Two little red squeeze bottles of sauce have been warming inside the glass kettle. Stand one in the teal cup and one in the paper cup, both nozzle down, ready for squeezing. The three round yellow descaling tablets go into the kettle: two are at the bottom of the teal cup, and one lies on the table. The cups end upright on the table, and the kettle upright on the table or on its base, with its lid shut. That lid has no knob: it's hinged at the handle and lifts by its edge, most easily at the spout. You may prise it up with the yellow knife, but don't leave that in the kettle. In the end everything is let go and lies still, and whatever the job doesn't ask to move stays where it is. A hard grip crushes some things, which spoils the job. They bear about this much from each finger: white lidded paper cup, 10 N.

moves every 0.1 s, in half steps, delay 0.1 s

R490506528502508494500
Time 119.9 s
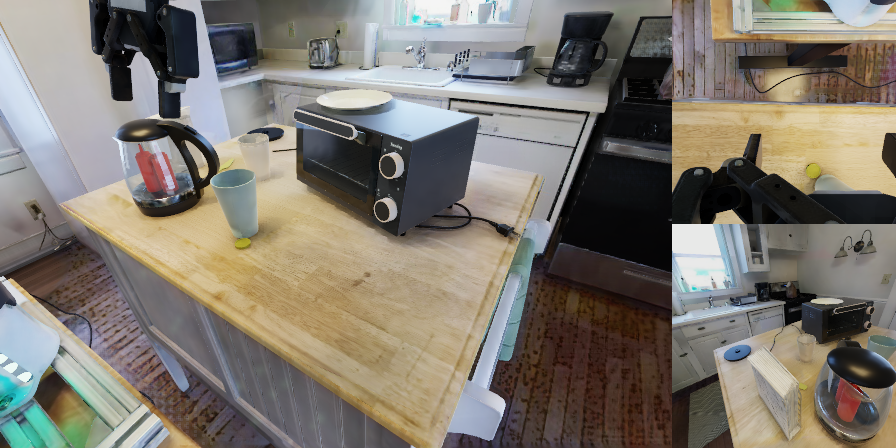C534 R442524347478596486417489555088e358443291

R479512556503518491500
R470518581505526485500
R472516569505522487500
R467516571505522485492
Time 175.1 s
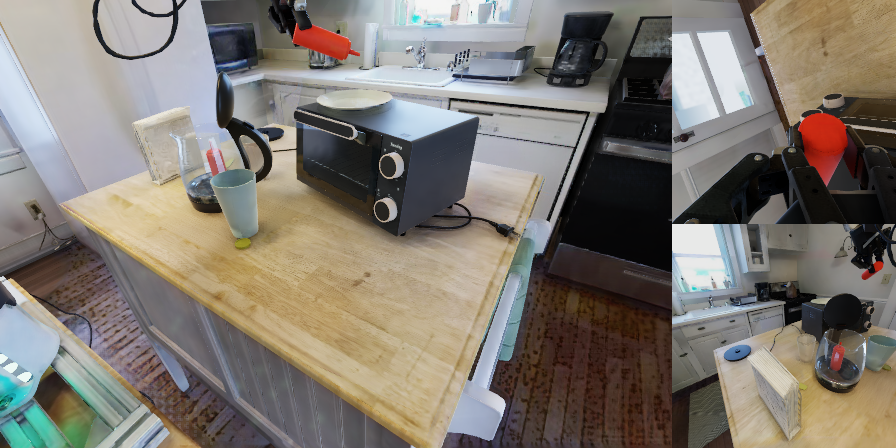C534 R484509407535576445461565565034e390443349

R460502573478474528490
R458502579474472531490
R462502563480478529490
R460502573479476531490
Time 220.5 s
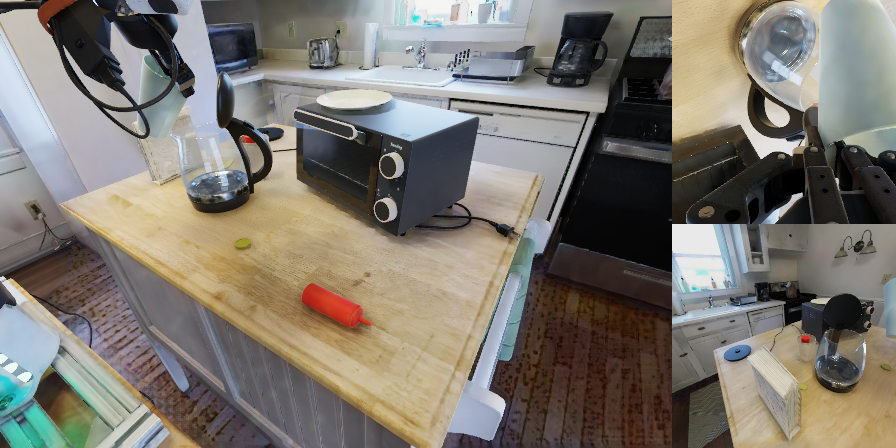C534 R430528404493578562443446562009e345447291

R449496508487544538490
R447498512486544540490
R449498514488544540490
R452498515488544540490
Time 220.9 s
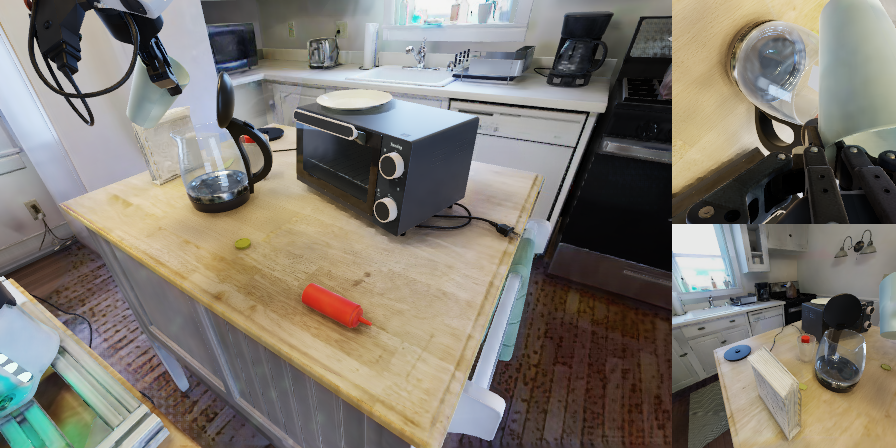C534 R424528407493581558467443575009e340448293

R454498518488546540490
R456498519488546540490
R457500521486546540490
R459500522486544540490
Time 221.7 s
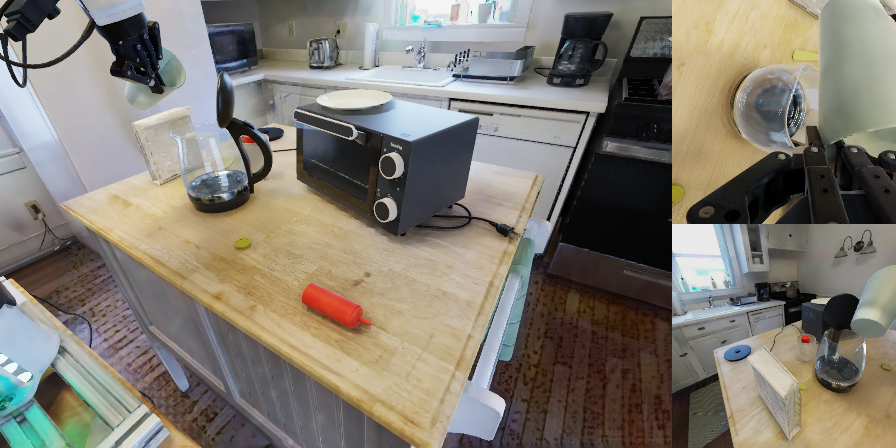C534 R414528414491584554522449583009e336449299

R469518536485544544490e502486556
R472520539485544544490
R476524540485544544490
R479526543487544544490
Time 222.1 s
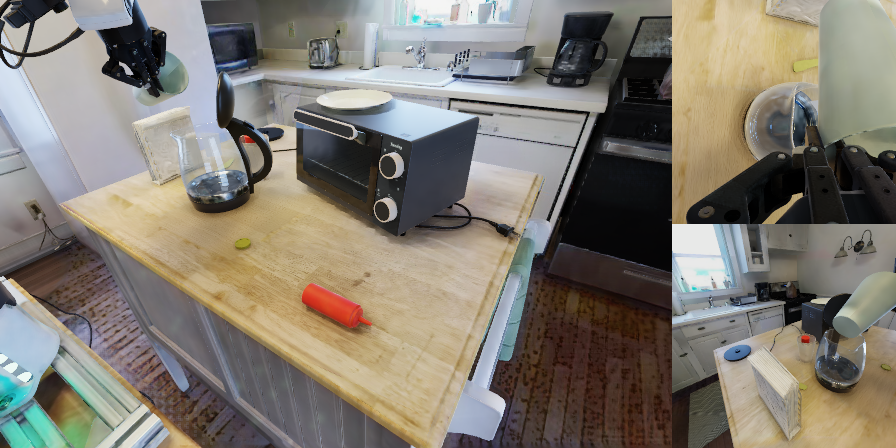C534 R410531419489585551548460578009e336447303

R481530549487544544490
R486534552487544544490
R493536552488542542490
R497534552490540537490
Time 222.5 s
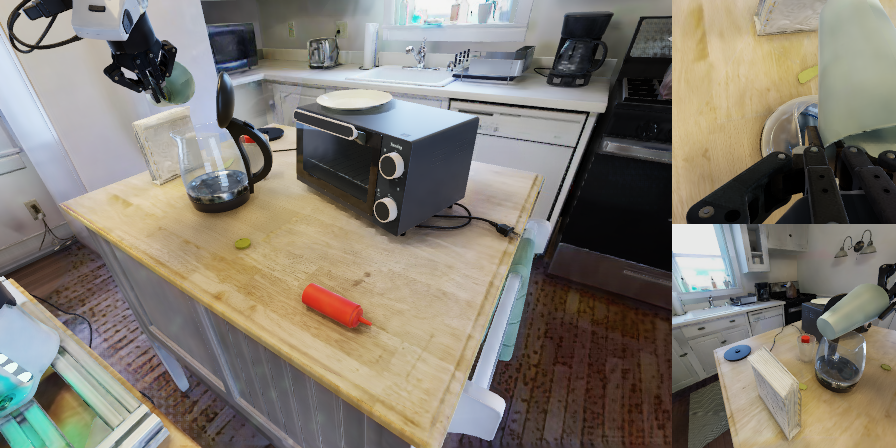C534 R407535425484585550570475567009e339445310

R499530546491534533491
R498520535494524523490
R498516531495520521490
R499512527495518520490
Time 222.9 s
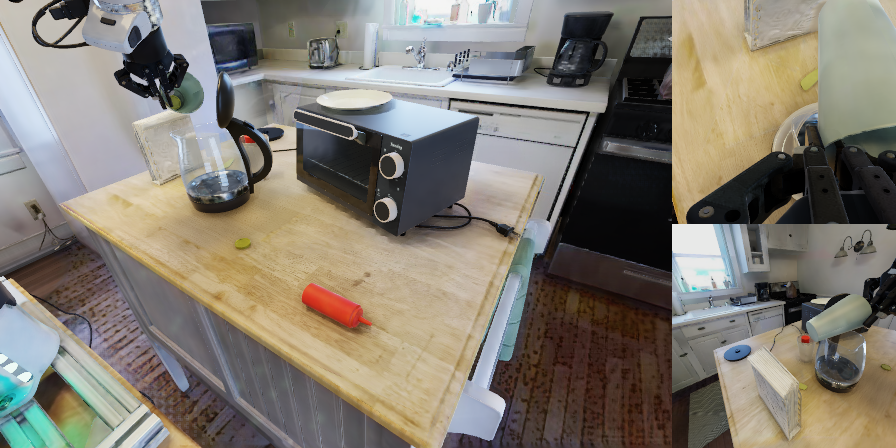C534 R407539430481585549582486556009e345441316

R497512527496518518490
R498514525496518518491
R496514524496518518490
R496514524496518518491
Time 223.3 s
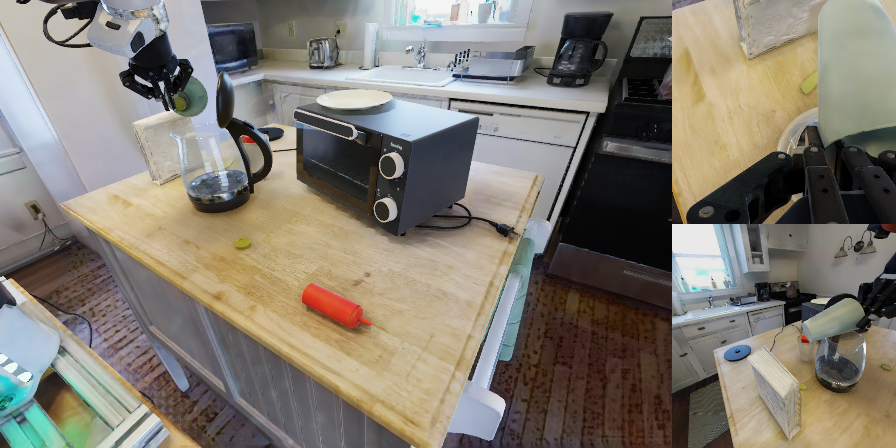C534 R407541432479585549586492550009e348440319

R497510520497514514491
R499506516498510512491
R498504512499506510491
R499502510499506508490
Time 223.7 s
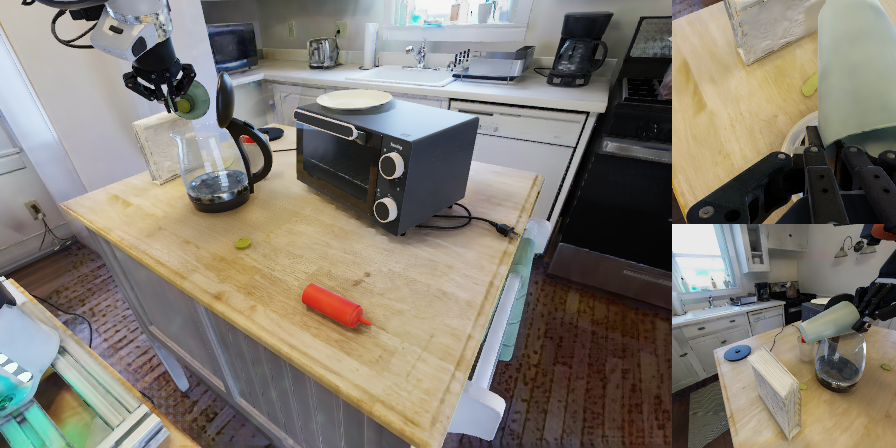C534 R407542434478585549589496546009e350440320

R497502509500504506490
R497502508500504506491
R496502505498504506490
R497500503
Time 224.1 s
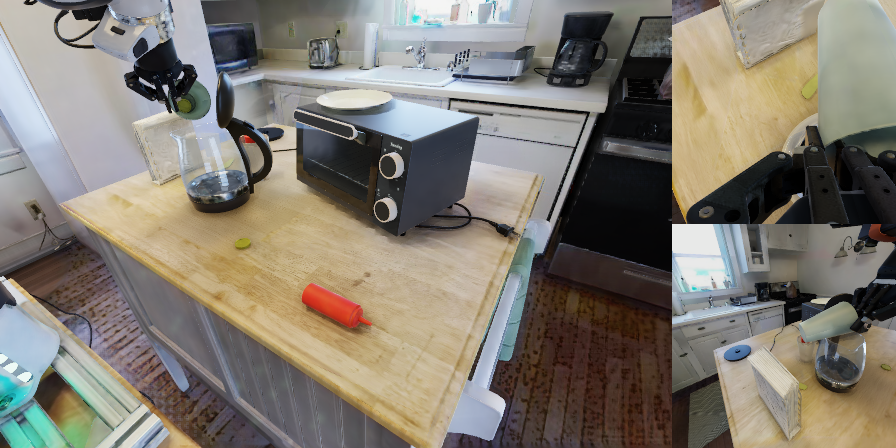C534 R407542435478584549589498545009e351439321

hold
R496498501
R496498499
R497498497
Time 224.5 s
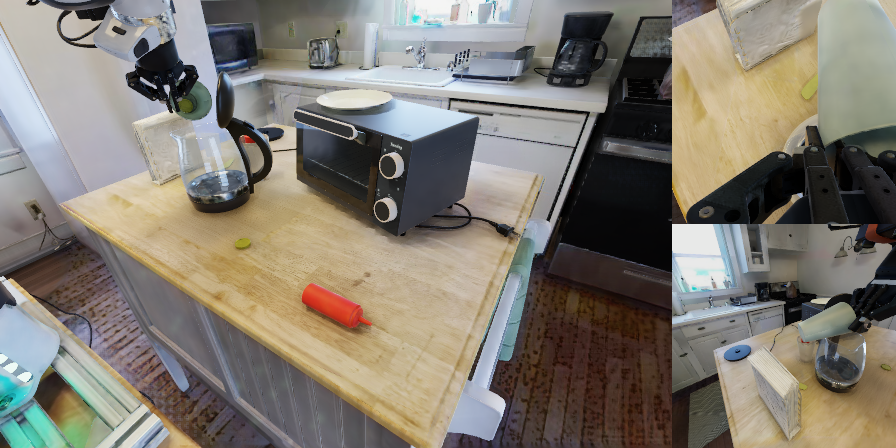C534 R408542435478584549590499543009e351439322

R497500497
hold
hold
hold
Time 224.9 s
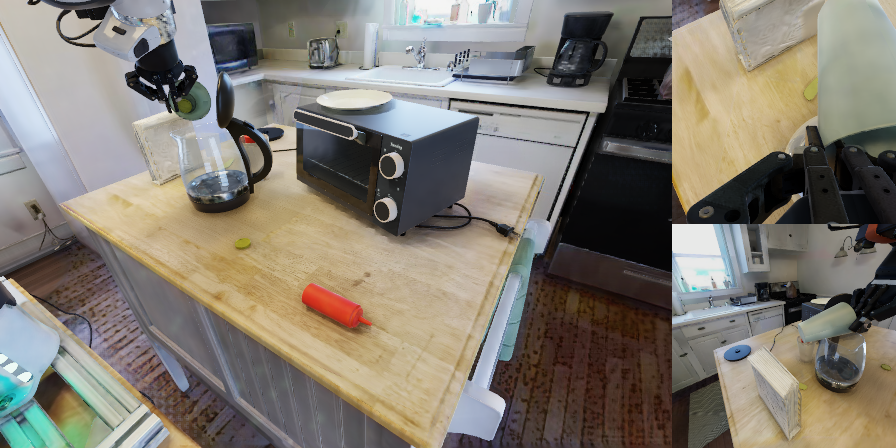C534 R407542435477584549590500544009e351439322

hold
R503504492513502506491
R505508487523504512491
R508516477534504518491
R508522471538504519491
R503526472538502519491
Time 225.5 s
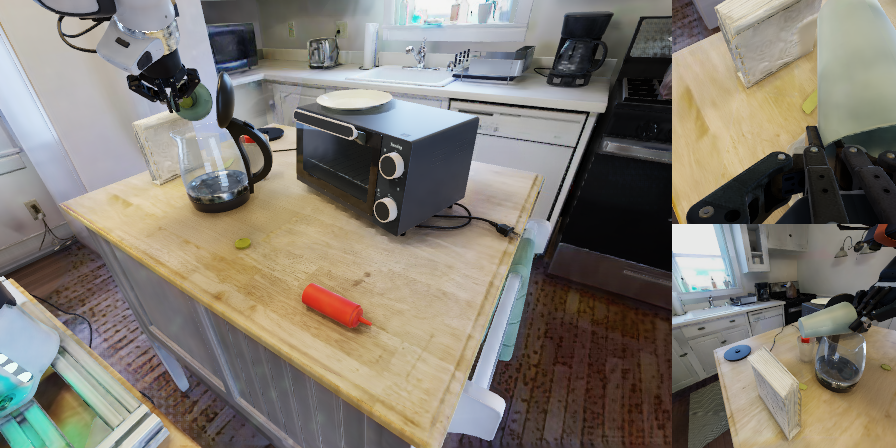C534 R408542435472576559591501541009e353439322

R498526476538502519491
R495528484538500519491
R494528487540498520491
R494528492540498520491
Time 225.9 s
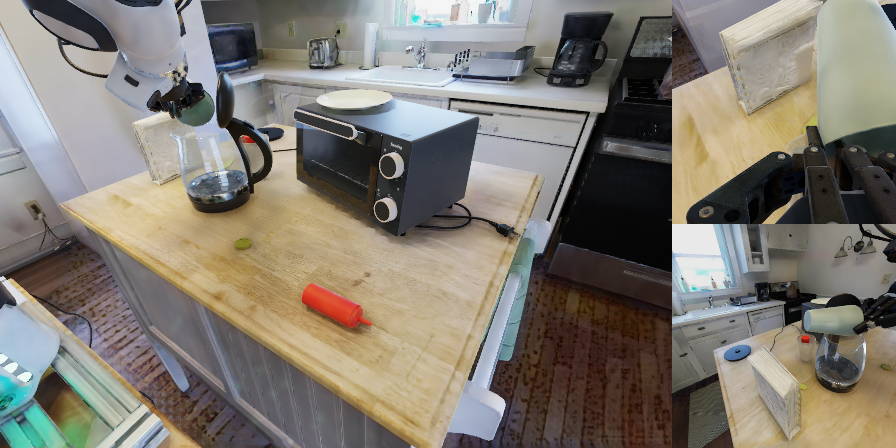C534 R409544432466559574592503540009e358438321

R496530494540498520491
R499530496538500519491
R502530494538500519491
R503526492538500519490
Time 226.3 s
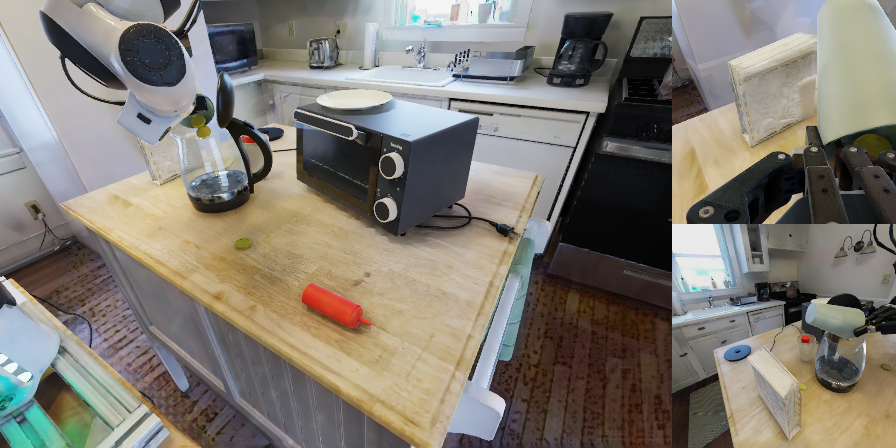C534 R409545433460538584591504541009e369436325

R503524492539500522491
R501524492526502515491
R500526494514502509491
R499522497
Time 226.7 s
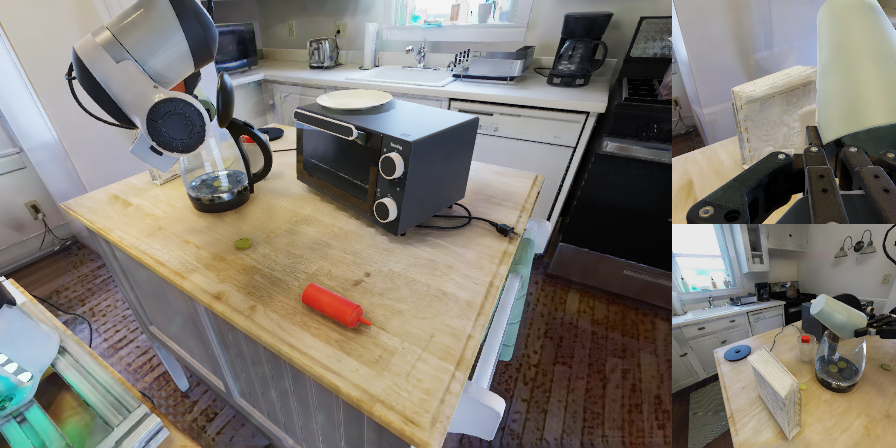C534 R409546432458518589591505542009e382437329

R494514498
R495512496
R494514494
R494514494
